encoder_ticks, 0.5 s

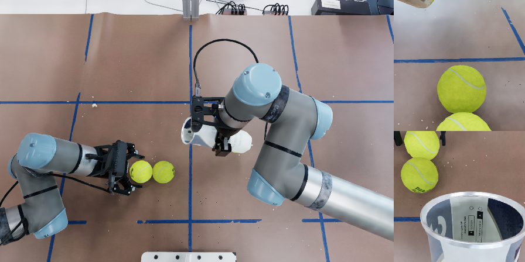R joints 32 -55 98 -83 115 -19, 428 -82 115, 0 18 -98, 100 -2 0, 74. L joints -27 -108 -86 -159 -116 4, 346 139 32, -1 -61 -79, -100 2 -1, 87. Camera 186 -20 807, 35 -1 -94, -2 -100 1
2418,1427,3168,1104,3357,1835,74,1742,819,1066,240,729,2095,87

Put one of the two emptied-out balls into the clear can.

2418,1427,3168,1104,3357,1835,34,1740,817,1068,240,722,2091,47
